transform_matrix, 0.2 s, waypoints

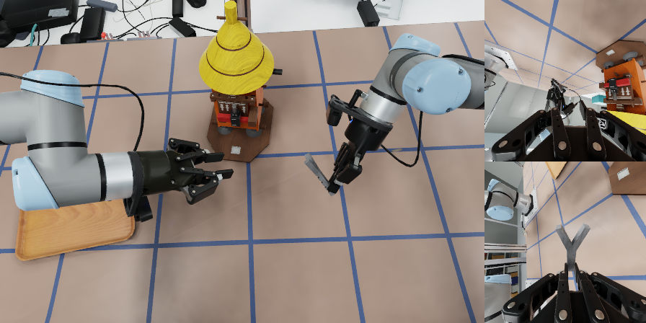R 407 -195 134, -54 40 -74, 74 -19 -64, 16. L 413 42 255, 28 -82 -50, 90 40 -16, 42. Camera 166 -19 798, 42 4 -91, -3 -100 -5
right matrix: 0.397 0.744 -0.537 0.407 0.895 -0.185 0.405 -0.195 0.201 -0.642 -0.740 0.134; gripper: 0.016
left matrix: -0.328 0.903 0.277 0.413 0.405 0.399 -0.822 0.042 -0.853 -0.157 -0.497 0.255; gripper: 0.042

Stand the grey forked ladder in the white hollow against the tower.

right matrix: 0.379 0.752 -0.539 0.409 0.889 -0.133 0.438 -0.176 0.258 -0.645 -0.719 0.140; gripper: 0.000
left matrix: -0.329 0.902 0.281 0.413 0.401 0.403 -0.823 0.042 -0.855 -0.158 -0.494 0.255
